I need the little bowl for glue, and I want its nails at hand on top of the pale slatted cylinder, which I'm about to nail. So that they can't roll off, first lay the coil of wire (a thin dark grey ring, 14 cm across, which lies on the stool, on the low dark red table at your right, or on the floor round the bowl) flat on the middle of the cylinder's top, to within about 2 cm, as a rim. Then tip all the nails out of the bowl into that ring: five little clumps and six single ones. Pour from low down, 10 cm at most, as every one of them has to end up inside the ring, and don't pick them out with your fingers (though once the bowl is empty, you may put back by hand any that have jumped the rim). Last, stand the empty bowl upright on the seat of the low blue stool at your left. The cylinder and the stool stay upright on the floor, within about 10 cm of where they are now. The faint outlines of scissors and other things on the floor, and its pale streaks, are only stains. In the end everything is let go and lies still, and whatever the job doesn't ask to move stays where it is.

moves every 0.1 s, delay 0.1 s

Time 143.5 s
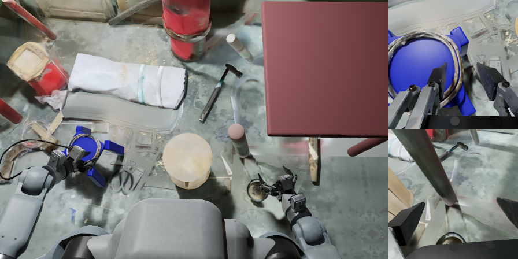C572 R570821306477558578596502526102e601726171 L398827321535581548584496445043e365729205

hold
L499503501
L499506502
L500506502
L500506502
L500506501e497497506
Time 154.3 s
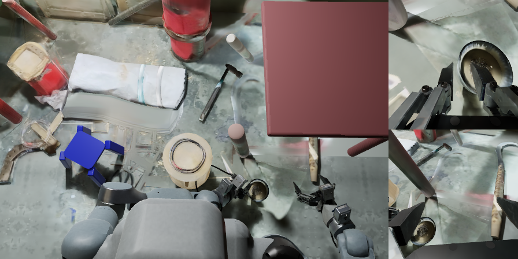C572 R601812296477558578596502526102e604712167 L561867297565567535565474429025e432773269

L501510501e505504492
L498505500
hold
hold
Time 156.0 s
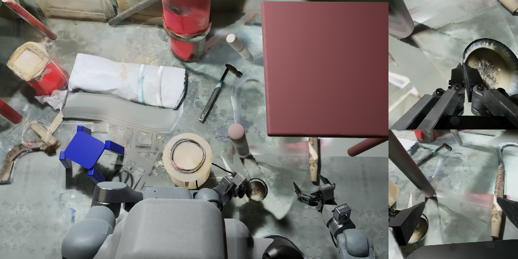C572 R601812296477558578596502526102e604712167 L559853297564569534565475428004e424772270

L484434503500503498498e464492498
L481435504500502497498
L475440507500503498498
L472441511501503498498
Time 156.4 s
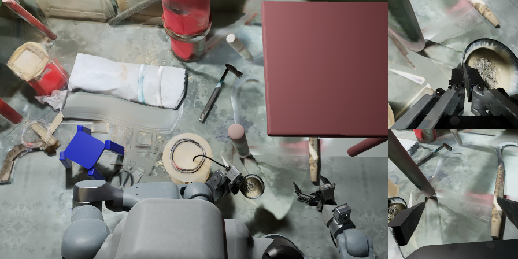C572 R601812296477558578596502526102e604712167 L549830298565569531562474426004e409766271

L467445517501503498498
L464449518501503499498
L460455524502503499498
L459459526501504498498
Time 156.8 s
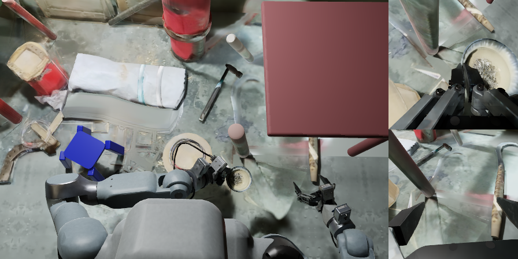C572 R601812296477558578596502526102e604712167 L535814304567569528559474423004e394756274

L455468532501503499498e457453508
L454473537502502500498e460451505
L454482540502503500498
L454488541
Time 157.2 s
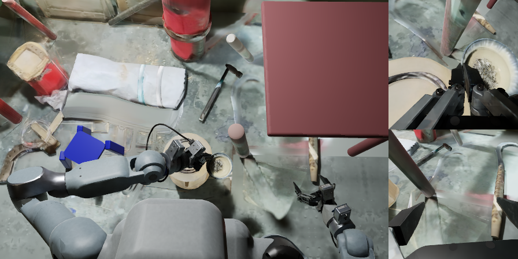C572 R601812296477558578596502526102e604712167 L516802315569568525555474420004e377738274

L452497548501501501498
L453501549501502501498
L456505547
L459507545
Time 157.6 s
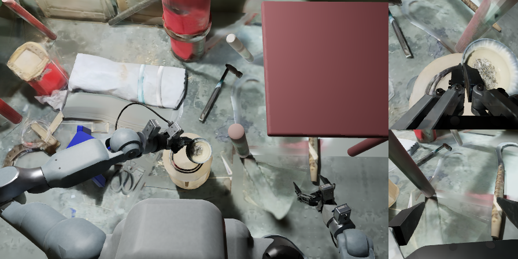C572 R601812296477558578596502526102e604712167 L497800330570568522551474418004e369726272

L470506534500500501498e497487504
L476505527e499489505
L488503514
L494503505
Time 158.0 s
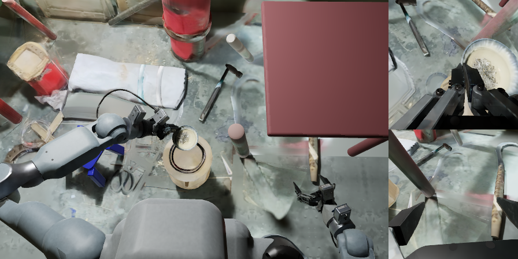C572 R601812296477558578596502526102e604712167 L486802342570568522551474418004e367722272

hold
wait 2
L500494502509500500498
L500488503517500500498
L502485494520501500498
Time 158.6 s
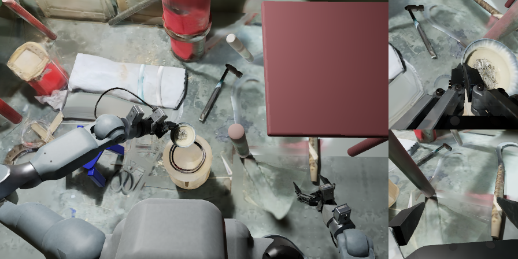C572 R601812296477558578596502526102e604712167 L485801344569566529552483416004e366721271

L503485490522501501498
L504488488520501501498
L505489487518501500498
L503491488517500500498
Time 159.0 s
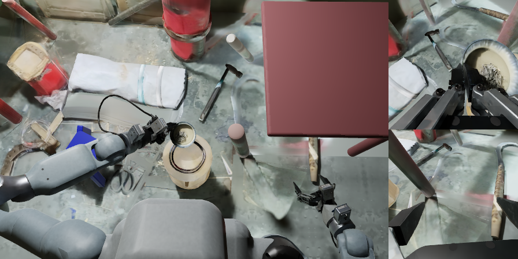C572 R601812296477558578596502526102e604712167 L485795343567554551551516416004e362719264

L502493488517500500498
L503494487517501501498
L502495486516501501498
L502495485517500500498e499511488
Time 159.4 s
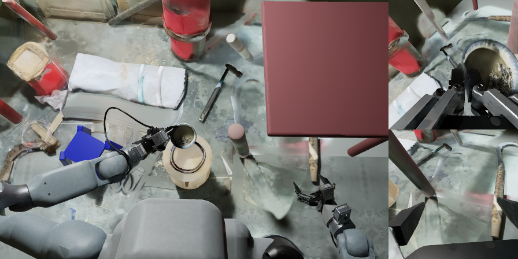C572 R601812296477558578596502526102e604712167 L485792340566542562550536422004e361720260

L501497485517500500498e501513489
L502498485516500500498
L501499487517500501498
L501502485517500501498
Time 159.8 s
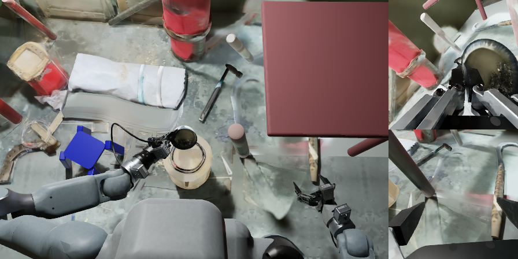C572 R601812296477558578596502526102e604712167 L486789335566525571549557434004e362725257

L500504484517499500498
L500503484516499501498
L500503484516500501498
L500500485517500501498
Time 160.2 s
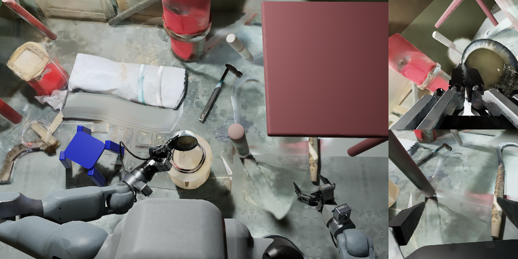C572 R601812296477558578596502526102e604712167 L487788329565506576548574452004e365731256

L499502485517500501498e508520492
L499502484518499501498e509521491
L498502486518498501498
L499503485517499502498
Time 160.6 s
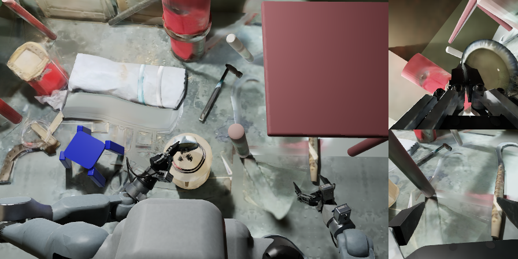C572 R601812296477558578596502526102e604712167 L487787322565484574547585477003e369740254

L499504485518500502498
L499505486516500501498
L499507489514499501498
L500505493508499501498
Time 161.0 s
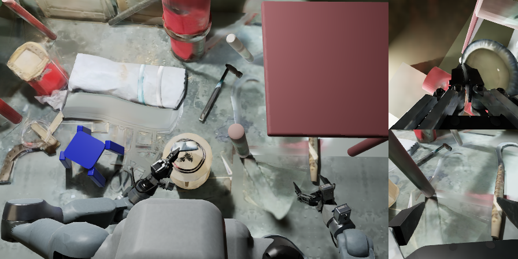C572 R601812296477558578596502526102e604712167 L488787317566470569545589496003e373746254

L500504498e501505493
Le499502494
hold
hold
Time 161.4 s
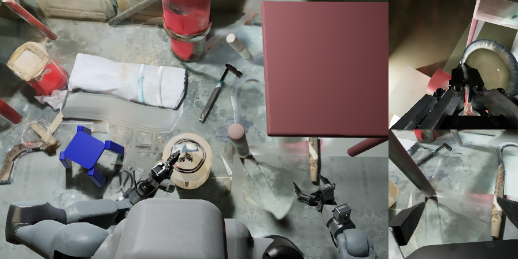C572 R601812296477558578596502526102e604712167 L488789316566468568544590500003e374748252

hold
L488495511495499498498
L476490523490498497498
L463487538484497495498
L457488547478495492498
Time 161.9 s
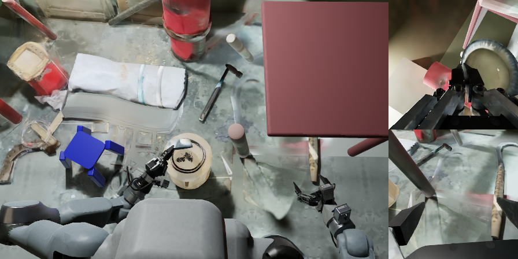C572 R601812296477558578596502526102e604712167 L480788323563475573547588490003e370742252

L448492544475494491498e473457488
L444496536472494490498e473452484
L437504526469494489498
L437506519469494489498
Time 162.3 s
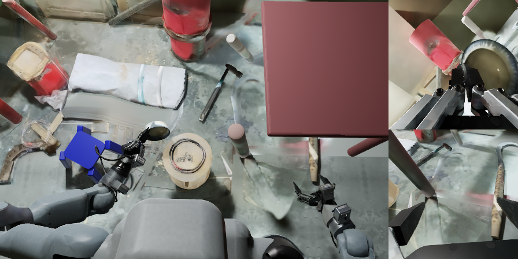C572 R601812296477558578596502526102e604712167 L456789339553499585562569462003e359723247

L435509513468494489498
L436510509468494489498
L435513505469493490498
L435515502469493490498
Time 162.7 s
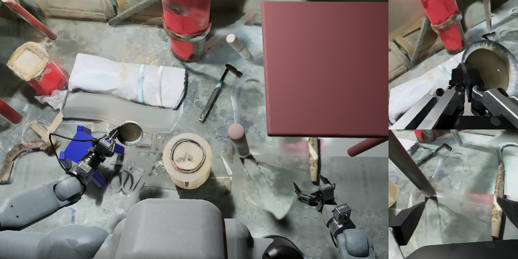C572 R601812296477558578596502526102e604712167 L425796342547536581578525443003e353699239

L432520500470494491498
L430521500472494492498
L429526498475494493498
L429529497477494494498
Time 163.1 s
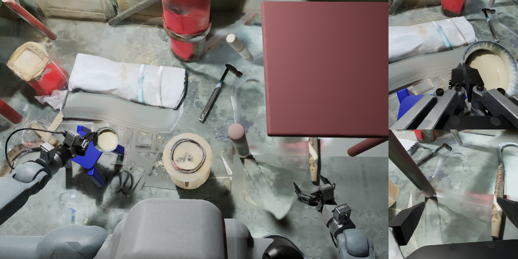C572 R601812296477558578596502526102e604712167 L403804339549558565583490446003e353691236

L434537496484496497498
L438540498491497498498
L456541497495498500498
L470538498
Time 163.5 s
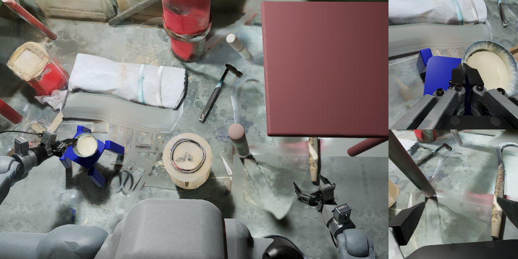C572 R601812296477558578596502526102e604712167 L380819336551567554584474453003e353699240

L488524499e503524502
L493516499e502517498
L495505501
L498501500
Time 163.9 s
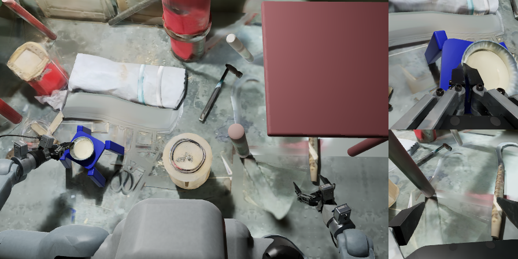C572 R601812296477558578596502526102e604712167 L374828336549568554585475454003e354707242

hold
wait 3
L500500500500500500522
L500500500500500500522
L500500500500500500517
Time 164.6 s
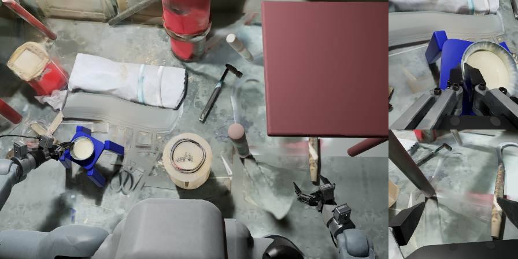C572 R601812296477558578596502526102e604712167 L374828336550568554585475454013e354708242

L500500500500500500505
hold
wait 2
L496490496
L493479493
